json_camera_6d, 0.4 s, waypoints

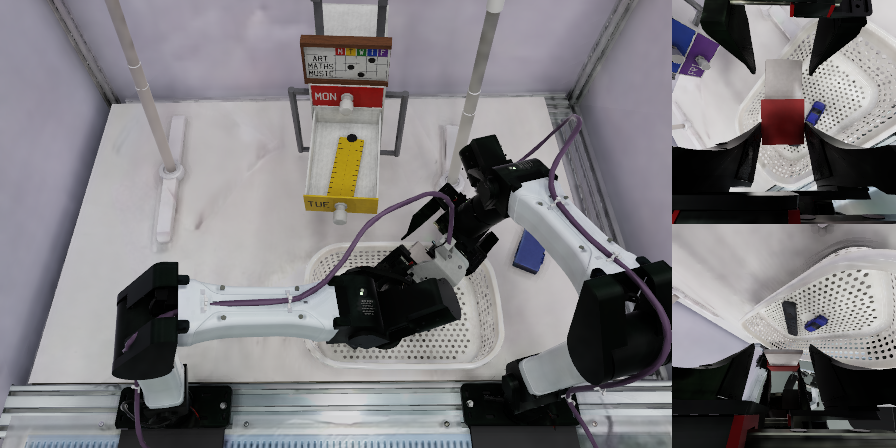R 162 50 897, -39 39 84, 66 75 -4, 86. L 100 107 844, 33 -28 90, 69 73 -3, 63. Camera 944, -2 -51 -86
{"right": {"position": [0.162, 0.050, 0.897], "rotation": [0.640, -0.541, 0.546, 0.663, 0.748, -0.037], "gripper": 0.086}, "left": {"position": [0.100, 0.107, 0.844], "rotation": [0.649, -0.629, -0.429, 0.687, 0.727, -0.027], "gripper": 0.063}}

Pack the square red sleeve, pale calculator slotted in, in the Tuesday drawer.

{"right": {"position": [0.159, 0.050, 0.894], "rotation": [0.627, -0.568, 0.533, 0.679, 0.734, -0.018], "gripper": 0.086}, "left": {"position": [0.096, 0.109, 0.846], "rotation": [0.666, -0.616, -0.420, 0.675, 0.737, -0.011], "gripper": 0.022}}
